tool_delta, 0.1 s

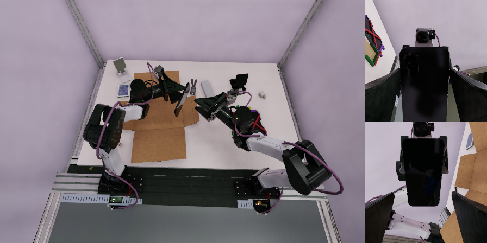R 71 686 476, -72 -9 69, 9 97 22, 85. L 5 679 537, 96 -12 26, -7 -98 -20, 72. Camera 930, 0 87 49, 100 0 0

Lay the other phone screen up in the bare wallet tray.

R500500500500501500501 L503503500500500501459
